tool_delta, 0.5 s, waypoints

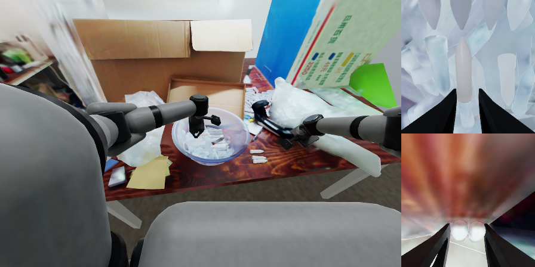R 533 558 478, 52 84 16, -31 1 95, 39. L -24 505 484, -5 100 0, 8 1 -100, 25. Base. Camera 572, 0 72 70, 100 0 0

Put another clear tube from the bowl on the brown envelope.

R500500500500500500490 L500500501500500500487 B500500500
